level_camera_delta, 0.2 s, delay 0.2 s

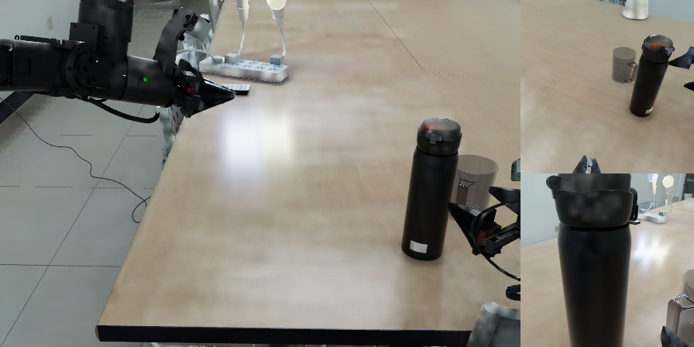R 309 409 707, -57 1 82, 82 3 57, 87. L -48 267 751, 85 30 42, 45 -1 -89, 0. Camera 536, 0 46 89, 100 0 0

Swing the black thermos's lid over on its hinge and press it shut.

done
